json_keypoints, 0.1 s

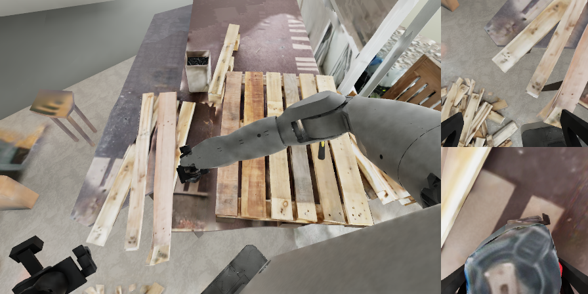R 540 -163 41, 22 -9 -97, -34 -94 1, 76. L 446 259 323, 56 -9 -82, -16 -99 0, 90. Base. Head -42 60. Camera 185 5 913, 37 -34 -87, -68 -74 0
{"right": {"points": [512.9, -152.1, 157.7, 556.3, -117.5, 40.9, 523.4, -207.9, 41.5]}, "left": {"points": [378.7, 270.8, 421.7, 437.4, 205.4, 323.3, 455.4, 313.5, 323.2]}, "base": [0.0, 0.0, 0.000], "head": [-0.738, 1.052]}

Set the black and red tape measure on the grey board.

{"right": {"points": [508.7, -157.3, 202.9, 546.5, -141.1, 86.8, 527.0, -193.5, 86.6]}, "left": {"points": [378.9, 270.9, 421.8, 437.6, 205.6, 323.4, 455.6, 313.5, 323.4]}}
